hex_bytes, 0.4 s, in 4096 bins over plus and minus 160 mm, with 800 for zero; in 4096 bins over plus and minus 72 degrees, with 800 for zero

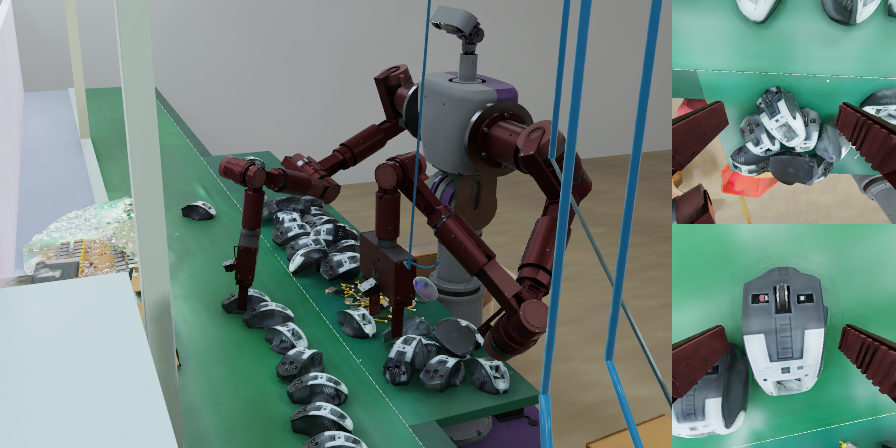R -219 800 1693, -13 99 0, -3 0 100, 92. L 97 706 1385, 0 100 1, -37 -1 93, 92. Camera 836, 0 34 94, 100 0 0

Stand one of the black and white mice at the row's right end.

80A80182D8048008061A3800800800800800800000
